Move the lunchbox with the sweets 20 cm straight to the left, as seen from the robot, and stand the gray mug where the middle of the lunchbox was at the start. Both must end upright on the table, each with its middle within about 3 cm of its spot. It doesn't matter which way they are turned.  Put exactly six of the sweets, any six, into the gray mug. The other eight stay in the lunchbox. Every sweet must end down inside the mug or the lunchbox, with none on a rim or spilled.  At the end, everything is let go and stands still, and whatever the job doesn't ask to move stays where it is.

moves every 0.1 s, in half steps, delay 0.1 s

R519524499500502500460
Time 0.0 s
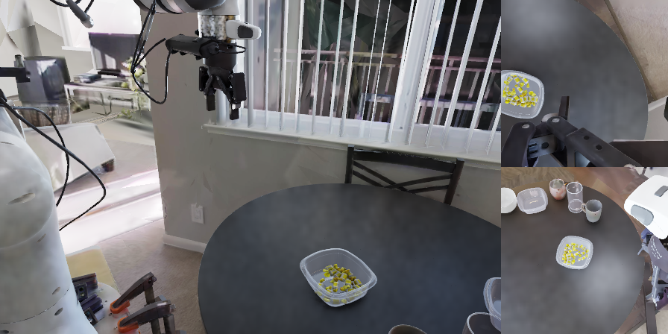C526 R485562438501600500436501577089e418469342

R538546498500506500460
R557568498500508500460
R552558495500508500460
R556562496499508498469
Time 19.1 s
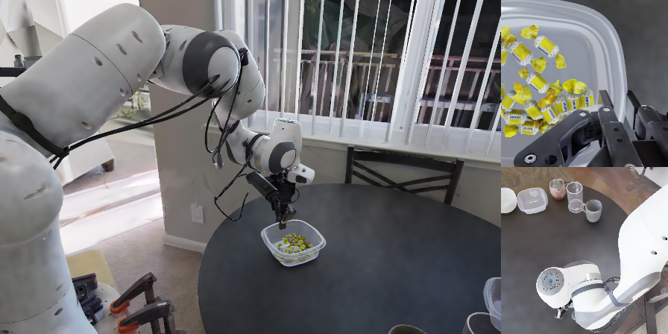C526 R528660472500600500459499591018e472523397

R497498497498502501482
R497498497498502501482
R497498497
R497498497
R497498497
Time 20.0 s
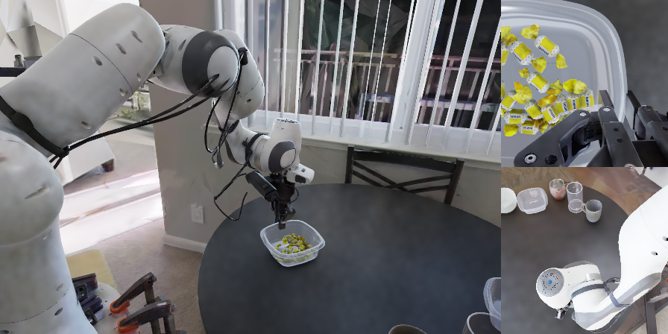C526 R527660472499600500460500592018e472523397

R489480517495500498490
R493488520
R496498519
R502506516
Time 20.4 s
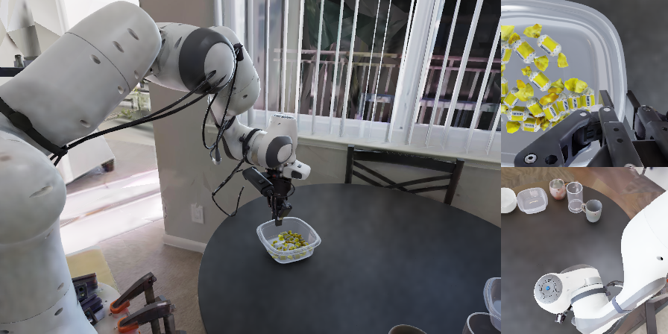C526 R524658474499600497460502592018e470522398

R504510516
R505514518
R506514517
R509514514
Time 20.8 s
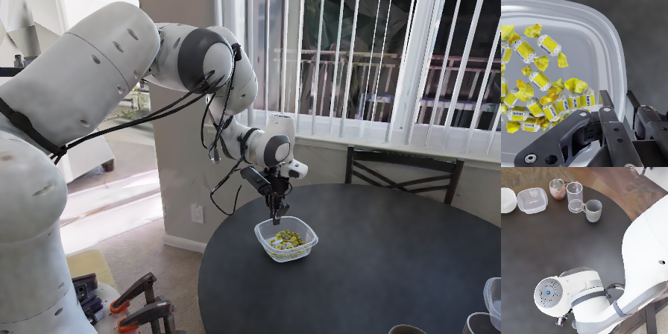C526 R523658475499600497460503592018e469522399

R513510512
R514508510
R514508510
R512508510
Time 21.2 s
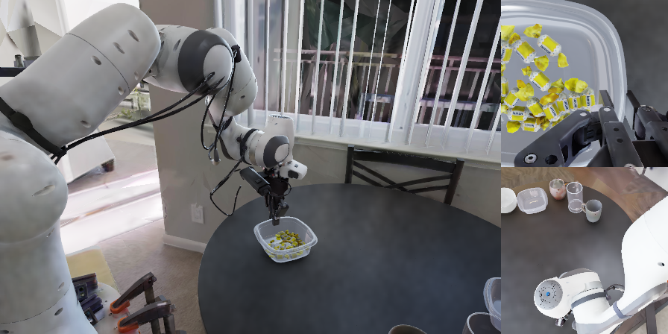C526 R523658475499600497460503592018e469523399

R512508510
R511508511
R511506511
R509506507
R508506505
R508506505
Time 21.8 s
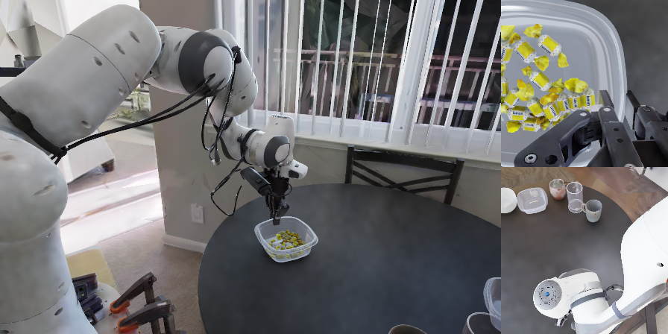C526 R523659476499600497460503592018e469523400

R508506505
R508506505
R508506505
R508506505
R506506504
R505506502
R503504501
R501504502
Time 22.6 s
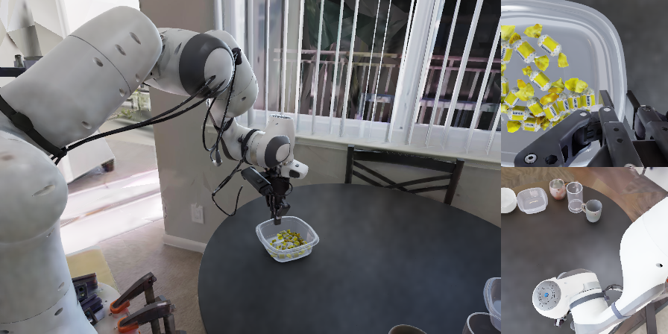C526 R524659477500600497460503592018e469524400

R501504502
R500504500
R500504500
R500504500
R500504500
R500504500
R500504500
R500504500
R500482500500498500514
R500460500500500500513
R500418500500500500513
